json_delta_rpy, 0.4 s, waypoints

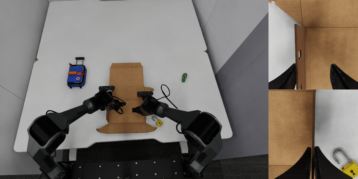R 274 -107 61, 20 0 -98, -2 -100 -1, 2. L 307 80 73, 20 0 -98, -4 -100 0, 46. Camera -21 -36 939, 44 -2 -90, -5 -100 -1

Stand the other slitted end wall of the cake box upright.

{"right": {"position": {"x": 1.3, "y": -5.2, "z": 0.0}, "rotation": {"roll": -1.0, "pitch": 0.3, "yaw": -0.7}, "grip": 0.00}, "left": {"position": {"x": 0.0, "y": -1.0, "z": 0.8}, "rotation": {"roll": 0.0, "pitch": -0.4, "yaw": -0.3}, "grip": 0.46}}
